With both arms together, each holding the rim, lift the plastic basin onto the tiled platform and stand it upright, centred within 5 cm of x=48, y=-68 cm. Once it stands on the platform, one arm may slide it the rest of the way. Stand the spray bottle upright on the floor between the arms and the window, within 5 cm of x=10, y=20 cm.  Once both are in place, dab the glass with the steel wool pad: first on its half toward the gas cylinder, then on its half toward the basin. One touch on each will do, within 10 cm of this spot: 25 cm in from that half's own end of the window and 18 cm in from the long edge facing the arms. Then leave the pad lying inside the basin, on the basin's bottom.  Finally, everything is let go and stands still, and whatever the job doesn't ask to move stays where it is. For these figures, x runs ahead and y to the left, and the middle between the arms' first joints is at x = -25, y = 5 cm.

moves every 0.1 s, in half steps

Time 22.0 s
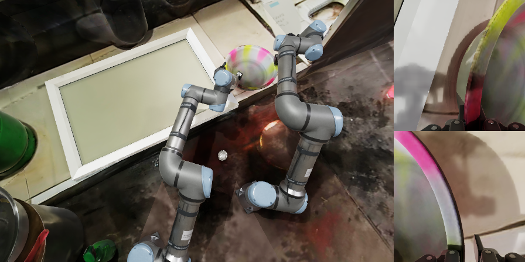C571 R615775452464593496593536509019 L557774423538582542555443561016

R499512502 L499512502
R499512502 L499510502
R499512502 L499510502
R499508502 L499508502
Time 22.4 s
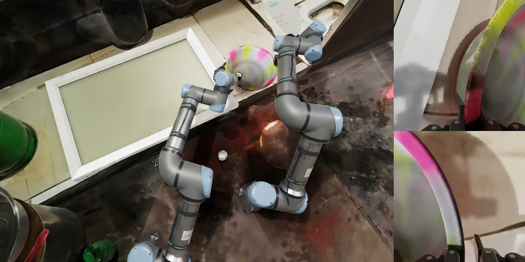C571 R615776452464593496593536509019 L557775423538582542555443561016

R499506502 L499506502
R499504502 L499506502
R499504502 L499504502
R499504502 L499504502
R497504501 L499504502
R497504501
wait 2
R497504501 L499506502
R497504501 L499506502
R498504499 L499506502
R498504499 L499506502
R498504499 L500506500
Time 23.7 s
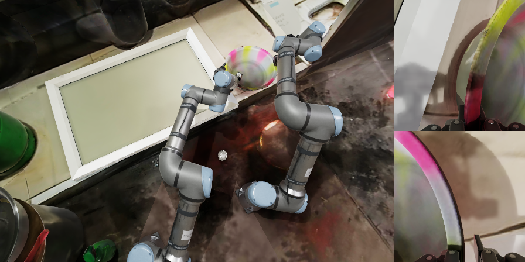C571 R615776453464593497593536509019 L557775424538582543555443561016

L500506500
L500506500
L500508500
L498508499
L498506499
L498508499500500500535
L498510499497500501535
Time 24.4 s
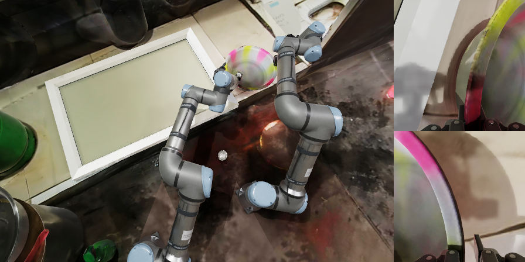C571 R615776453464593497593536509019 L557775424539582543555442561017

L494498494497500501535
L490488489497500501535
L488478486500500500530
L485464482500500500514
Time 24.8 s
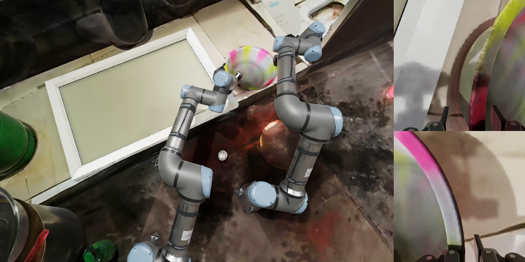C571 R615776453464593497593536509019 L556775423538582542555443561051

L483454481
L482452480
L482452480
L480450479
